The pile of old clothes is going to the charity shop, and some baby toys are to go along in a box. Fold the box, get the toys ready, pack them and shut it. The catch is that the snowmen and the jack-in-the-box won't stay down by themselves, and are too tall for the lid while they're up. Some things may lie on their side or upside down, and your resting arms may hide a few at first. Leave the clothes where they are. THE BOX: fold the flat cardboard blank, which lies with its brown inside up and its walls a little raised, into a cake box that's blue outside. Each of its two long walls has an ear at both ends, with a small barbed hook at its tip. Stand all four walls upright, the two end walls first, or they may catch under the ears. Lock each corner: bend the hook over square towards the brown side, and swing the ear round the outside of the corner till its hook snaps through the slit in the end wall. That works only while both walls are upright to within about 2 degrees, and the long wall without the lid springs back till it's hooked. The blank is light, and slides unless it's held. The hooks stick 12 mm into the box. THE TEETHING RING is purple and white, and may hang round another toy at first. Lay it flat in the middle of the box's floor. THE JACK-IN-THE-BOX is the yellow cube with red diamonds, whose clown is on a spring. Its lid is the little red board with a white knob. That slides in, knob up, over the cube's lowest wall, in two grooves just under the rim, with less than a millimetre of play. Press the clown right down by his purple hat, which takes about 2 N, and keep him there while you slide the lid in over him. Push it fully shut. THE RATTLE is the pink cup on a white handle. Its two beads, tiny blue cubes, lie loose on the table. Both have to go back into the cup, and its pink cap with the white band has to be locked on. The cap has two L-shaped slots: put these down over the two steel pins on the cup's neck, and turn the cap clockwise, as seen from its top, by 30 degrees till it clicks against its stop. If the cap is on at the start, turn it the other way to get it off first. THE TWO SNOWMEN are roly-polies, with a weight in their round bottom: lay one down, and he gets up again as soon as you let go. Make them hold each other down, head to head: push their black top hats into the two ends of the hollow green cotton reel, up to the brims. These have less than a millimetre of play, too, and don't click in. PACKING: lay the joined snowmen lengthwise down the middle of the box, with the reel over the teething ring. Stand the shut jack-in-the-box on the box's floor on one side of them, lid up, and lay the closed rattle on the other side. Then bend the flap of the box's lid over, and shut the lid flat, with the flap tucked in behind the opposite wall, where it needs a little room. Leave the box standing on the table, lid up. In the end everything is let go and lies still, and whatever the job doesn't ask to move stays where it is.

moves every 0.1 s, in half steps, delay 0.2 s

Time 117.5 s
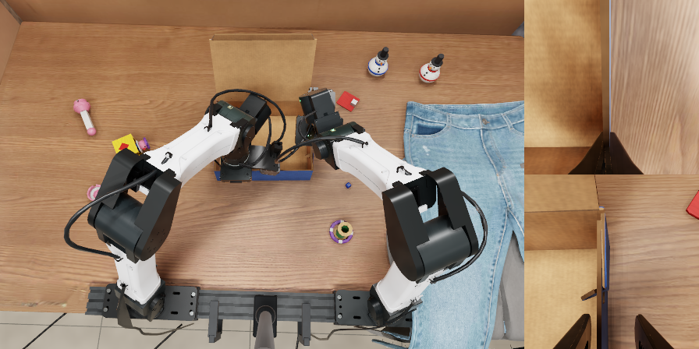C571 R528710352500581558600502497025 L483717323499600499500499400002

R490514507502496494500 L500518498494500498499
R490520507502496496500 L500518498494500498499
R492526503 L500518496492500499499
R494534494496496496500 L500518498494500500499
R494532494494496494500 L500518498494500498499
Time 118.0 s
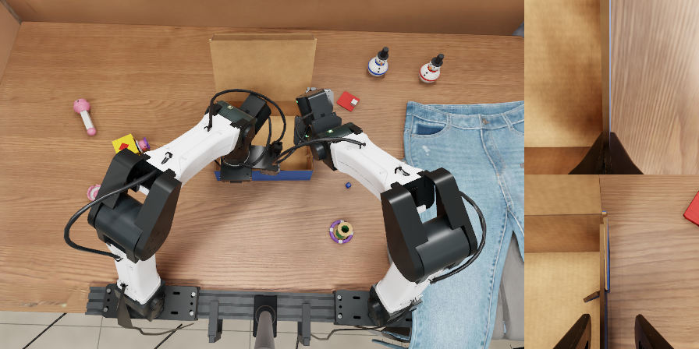C571 R528710353501580560600501497025 L483717323499600499500499400002

R494528496496496496500 L500518498494500498499
R494526498496496496500 L500518496492500499499
R494526498496496496500 L500518498494500498499
R494526498496496496500 L500518498494500498499
R494522498496496496500 L500518496494500500499
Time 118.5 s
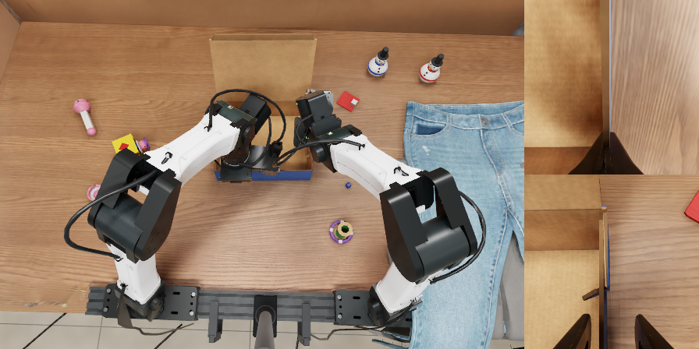C571 R528711352501580560600501497025 L483717323499600499500499400002

R496514498 L500518498492500499499
R498504500 L500518498494500498499
L500518498494500498499
L500518498494500498499
L500518496492500499499
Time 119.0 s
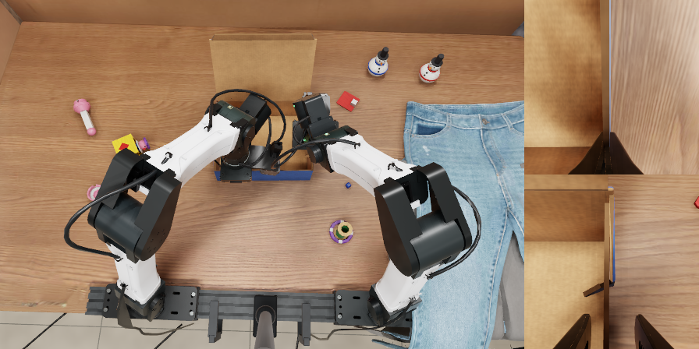C571 R527714352501581558600499499025 L483717323499600499500499400002

L500518496492500501499
L500518498494500498499
L500518498494500498499
L500518498494500498499
L500518498494500498499
L500518498494500498499
R501498510 L500518496492500499499
R503498518 L500518498492500499499
R503496522 L500518498494500498499
R502488528 L500518498494500498499
R498482530 L500518496492500499499
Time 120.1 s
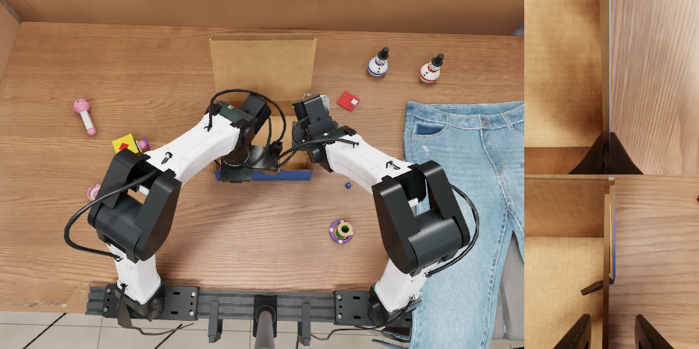C571 R527716352502582557600498500025 L483717323499600499500499400002

R500484530 L500518498494500498499
R502486528 L500518498494500498499
R506488526 L500518496494500498499
R505486522 L500518498494500498499
R507486518 L500518496492500499499
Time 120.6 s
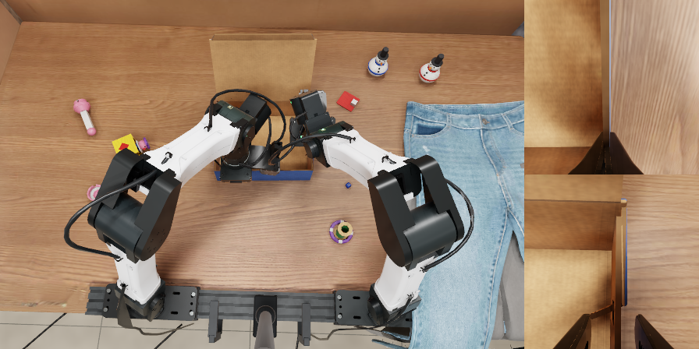C571 R526716355502582558600498500025 L483717323499600499500499400002

R505488514 L500518498494500498499
R505488514 L500518498494500498499
R504480502500502504505 L500518498494500498499
R503470492500502504505 L500518498492500499499
R501444490 L500518498492500499499
R499416492506500506500 L500518498494500498499
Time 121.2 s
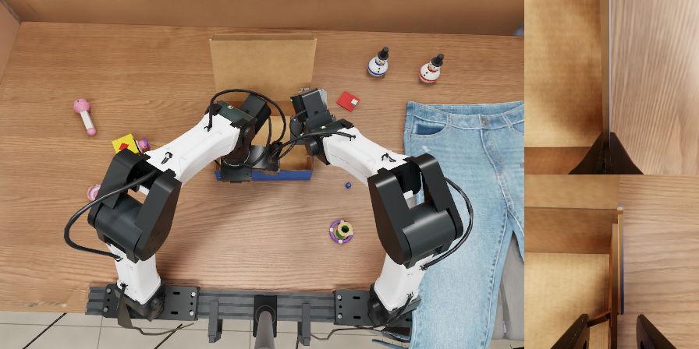C571 R527716355502582557600497500028 L483717323499600499500499400002

R494414504512500507500 L500518498494500498499
R491426515515500509500 L500518496494500498499
R493452510510502507500 L500518496492500499499
R496466506506502506500 L500518498494500498499
R497466508506502506500 L500518498494500498499
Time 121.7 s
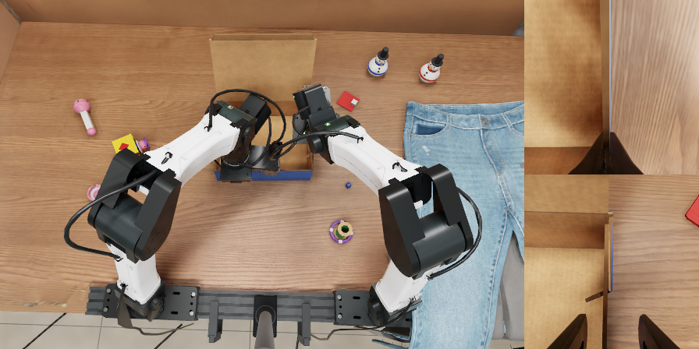C571 R528710353503583556600497500029 L483717323499600499500499400002

R497466508506502506500 L500518496492500499499
R495468508508502505500 L500518498494500498499
R496474506506502506500 L500518498494500498499
R498488502 L500518498494500498499
L500518496492500499499
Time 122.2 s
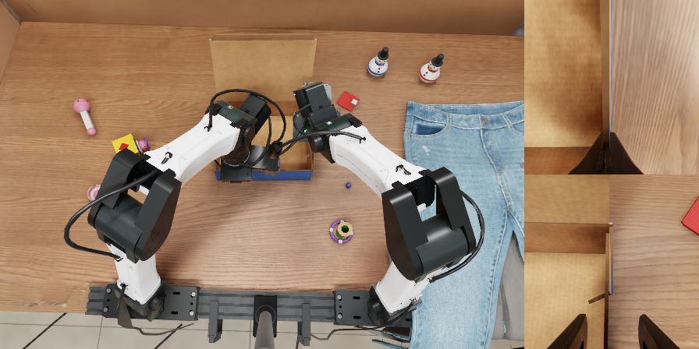C571 R528706353502581558600498500029 L483717323499600499500499400002

L500518496492500501499
L500518498494500498499
L500518498494500498499
R517482515510504497526 L500512498494500498499
R536464532520510495526 L500506498492500499499
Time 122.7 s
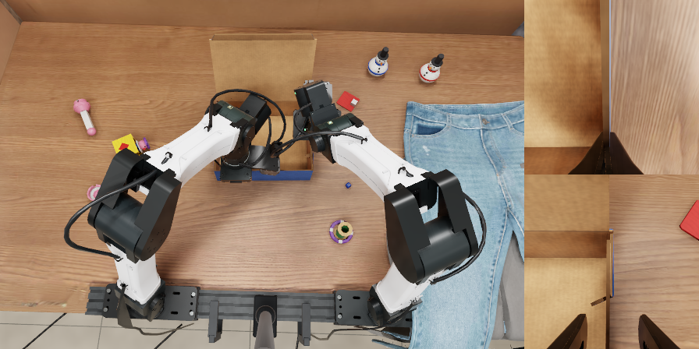C571 R527705354501581558600499499029 L483717323499600499500499400002

R547452539526512492512 L500502500494500498499
R569458544529518488500 L500502502494500498529
R579468547533520484500 L502502504494500498529
R570492528521518483500 L502500504496500498518
R575518519517518479500 L505490510
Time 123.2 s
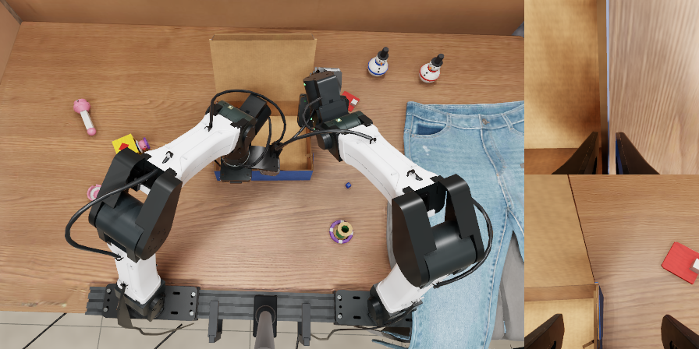C571 R533694364504567574600503492055 L483718322497600497500497400030

R580526525521520479500 L507486512
R569536516513518479500 L507486512
R575558513507520478500 L499468512
R578574523511522477500 L487454509
R569576514503520480500 L487458509
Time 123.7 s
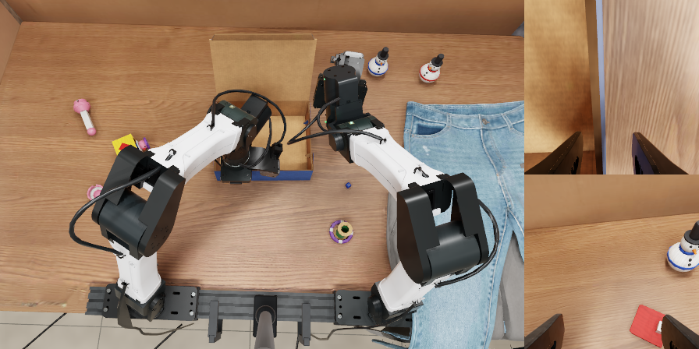C571 R543688373515547587598503481055 L483717322498600496500496400030

R575588511501522478500 L487448511506498496500
R575580519511522479500 L487432511508500493500
R567580512505520480500 L491436513510500493500
R571602507499522480500 L514436507517496481516
R569600514505522482500 L534442494518494471516
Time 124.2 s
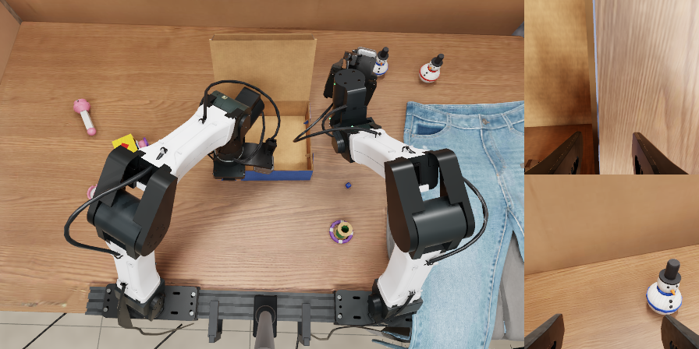C571 R553690381527529592596504471055 L479712322496600492501492400030

R567600512503520482500 L535448484516492469508
R567610512499520482500 L534460472510490469500
R561600520507520484500 L536472468508490471500
R560600526509520485500 L540474463506490470500
R547588511499516488500 L530478468505492478500
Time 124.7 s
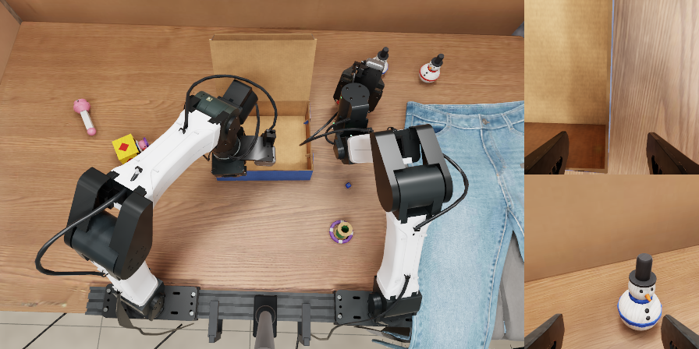C571 R563701387537514592592504462055 L484704323512599503504502400046

R532566496491512491500 L538478463504492470500
R520536493491508493500 L548480461506492462500
R514526495493506492500 L559482450505492454500
R513532491491506493500 L563484446503494450500
R515534489492506495500 L562492442497496450500
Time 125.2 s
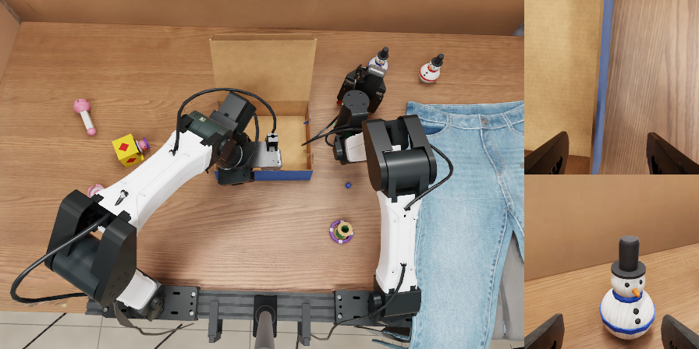C571 R568709390543508590590503457055 L492701319531594511509508401046

R513532491492506495500 L560498438493500450500
R510526493494504496500 L560502438491502450500
R506514496 L560504436489506451500
R502504498 L560506434487508451500
L558508432485510453500
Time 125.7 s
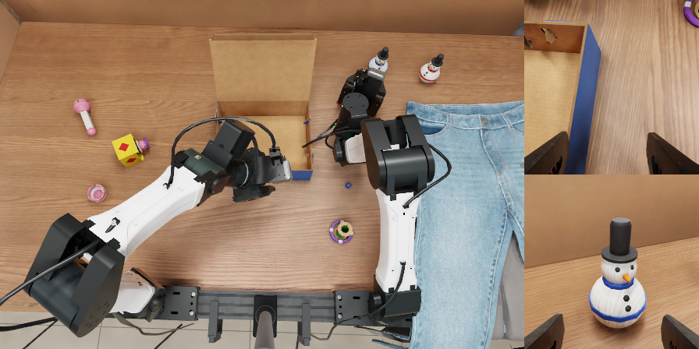C571 R569713389545509589589499455055 L505701313561578516512511401046

L556512432483514455500
L556520432479518457500
L554540430475524462500
L549556425472526466500
L545562425472528470500
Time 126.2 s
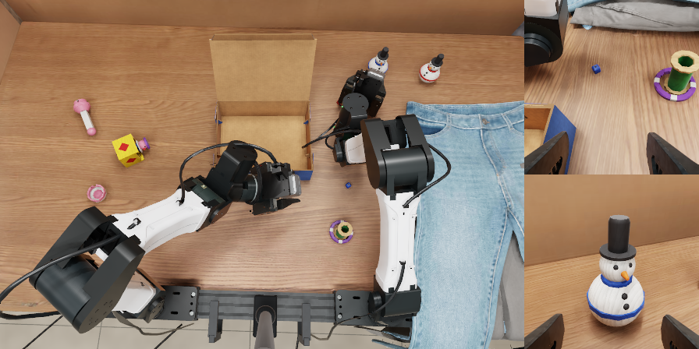C571 R569713389545509589589498455055 L519701307586551511507511401046

L537560429472528476500
L526554438475524484500
L519546447479520489500
L515536455483516491500
L514532463486514493500
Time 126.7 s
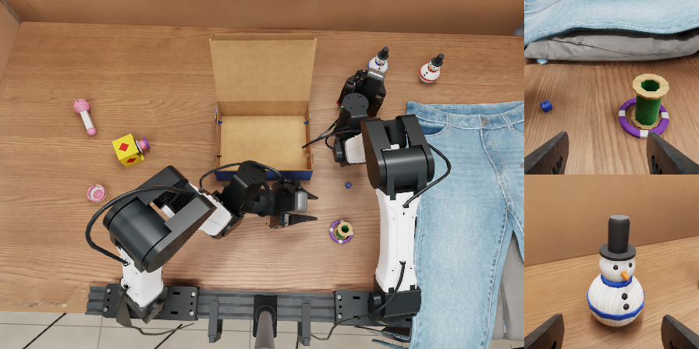C571 R569713389545509589589498455055 L529710299595530494492505400046

L512524471488512495500
L513516477490510495500
L515508481493510492500
L515508483494508494500
L513512481494508494500
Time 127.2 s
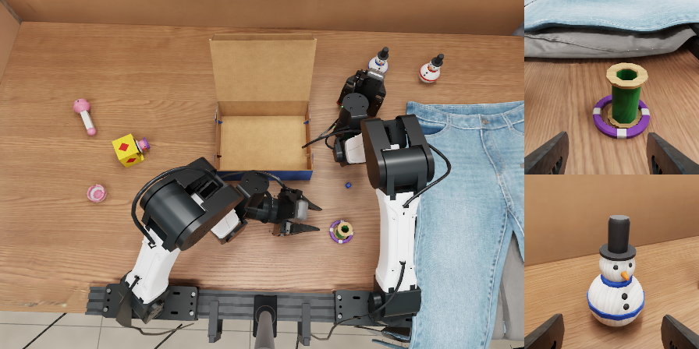C571 R569713389545509589589498455055 L532716294596524486485500401046

L513510481496508494500
L509508485494506498500
L507504488496504500500
L505498490
L503498490
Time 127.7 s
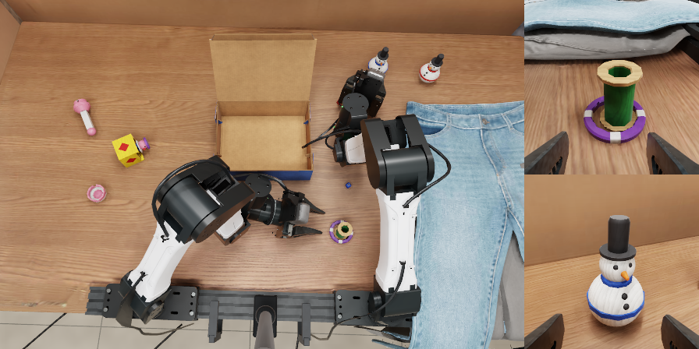C571 R569713389545509589589498455055 L533719293596521483482500402046

L503498490
L503498490
L503498492
L502498496
hold
hold
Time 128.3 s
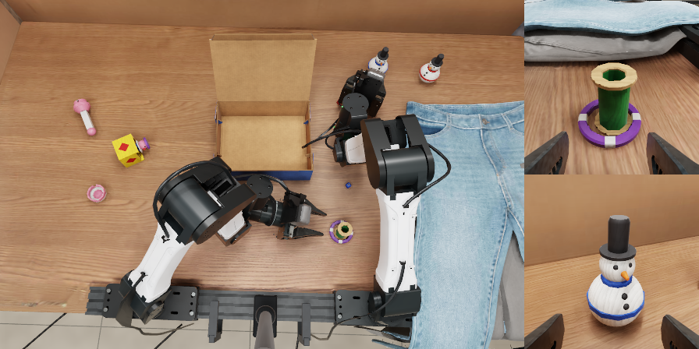C571 R569713389545509589589498455055 L534719292596521481481499402046

hold
R513496519504500500500 L520502493500502498500
R522494535506500500500 L537504488502502496500
R525492542508500497500 L541506489
R517494545506498498500 L536512498
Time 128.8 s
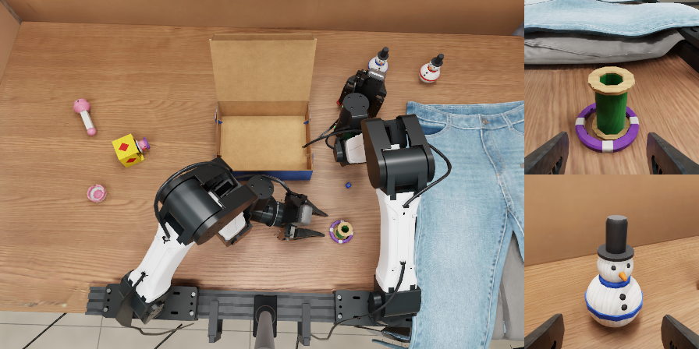C571 R571713390546509588589499454055 L536718291596520480479499402046

R509500542 L530510506500492500500
R505502540 L529512508500492502500
R504502536 L525512508498492502500
R502504532 L521510511500492502500
R500502524 L513512511498492504500
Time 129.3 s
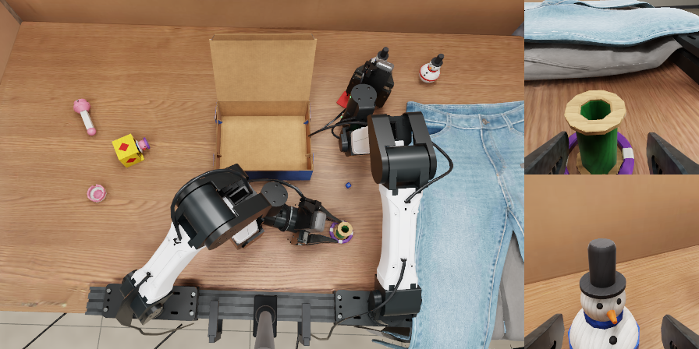C571 R576712396547506588588500452055 L543719288596518477477500403046

R500504524 L513512509500492504500
R500504526 L515512509500492502500
R502504528 L516512507500494502500
R502504524 L513512509500494502500
R499504520 L509508511500494502500
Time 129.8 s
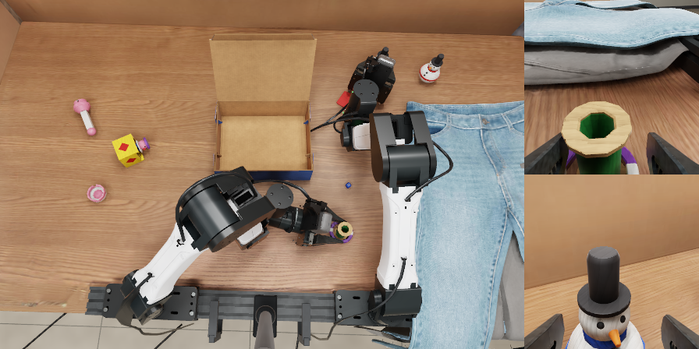C571 R577712400547506588588500453055 L546719287596518478478500402046

R497504516 L505508512500494502500
R495504514 L503508510500494504500
R495502512 L503510510500494504500
R495502512 L503508510500494502500
R497502510 L503504508
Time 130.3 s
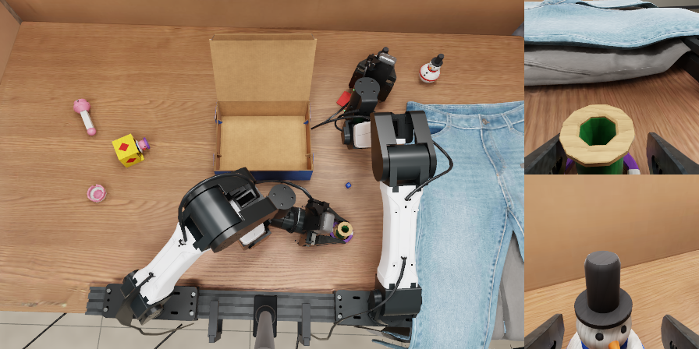C571 R577712401547506588588500453055 L547720287596518479479499402046

R498502506500498500492 L500504504500496502492
R498502502500498500492 L500502502500498500492
R500500500500500500484 L500500502500500500484
R500500500500500500484 L500500500500500500484
R502500500500500500484 L500500500500500500484
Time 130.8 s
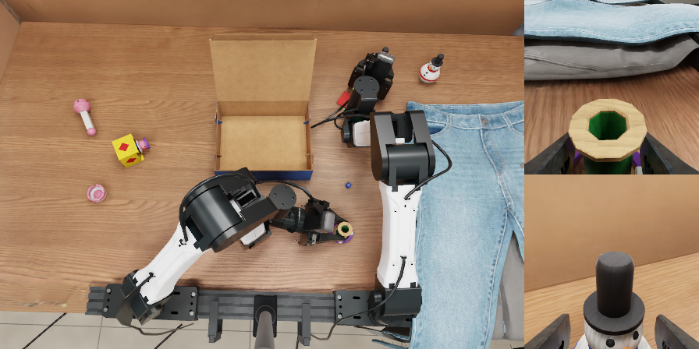C571 R577712402546506589589500454044 L547720288596519481481500402035

R500500500500500500484 L500500500500500500485
R500500500500500500484 L500500500500500500486
R500500500500500500492 L500500500500500500492
R500500500500500500492 L500500500500500500492
R500500500500500500492 L500500500500500500492
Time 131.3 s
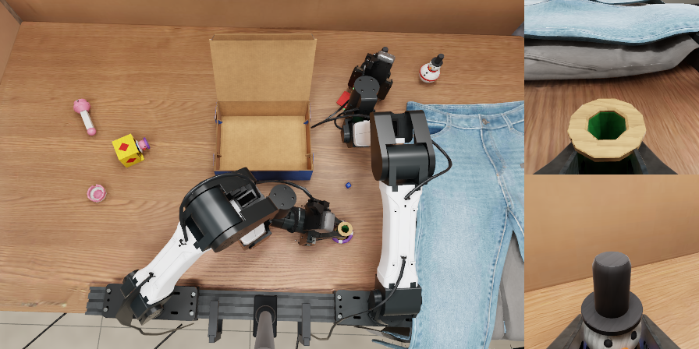C571 R577712402546506589589500454030 L547720288596519481481500402023

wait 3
R498464498 L498466502
R496428494 L494430504
R480414473492494507490 L485424511490496503490
R465402452491488513490 L475424516486490501490
R459394453497486514490 L471448516480488503490
